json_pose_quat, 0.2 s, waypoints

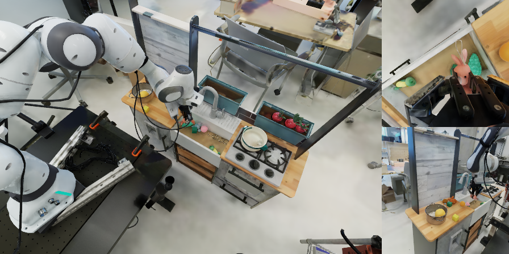R 600 -170 60, -6 -5 -100, 53 85 -7, 21. Camera 134 -515 926, 44 29 -85, 56 -83 0
{"arm": {"position": [0.600, -0.170, 0.060], "rotation": [0.019, -0.276, -0.960, 0.032], "gripper": 0.021}}

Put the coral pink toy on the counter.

{"arm": {"position": [0.579, -0.130, 0.068], "rotation": [-0.004, -0.396, -0.918, 0.035], "gripper": 0.000}}
